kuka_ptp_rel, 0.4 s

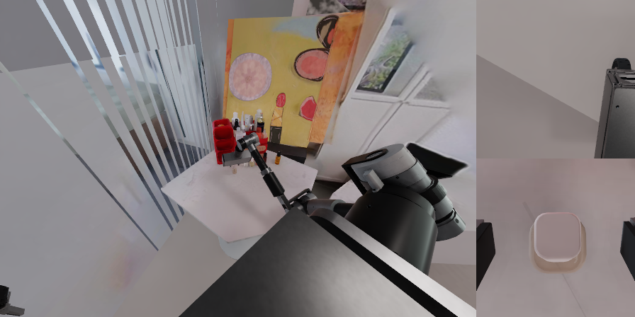R joints 125 -77 -87 -88 0 95 18, 673 -475 74, 45 -22 -86, -43 -90 0, 45. L joints -117 -88 102 -112 -11 139 -19, 533 416 147, -2 0 -100, 1 -100 0, 82. Torso joints 523. Base. Head -40 41. Camera 123 -49 722, 58 -48 -65, -64 -77 0

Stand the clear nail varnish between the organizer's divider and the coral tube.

R: PTP_REL {A1 -0.53, A2 0.00, A3 0.00, A4 1.14, A5 0.00, A6 -1.37, A7 0.14}
R: GRIP(45.2)
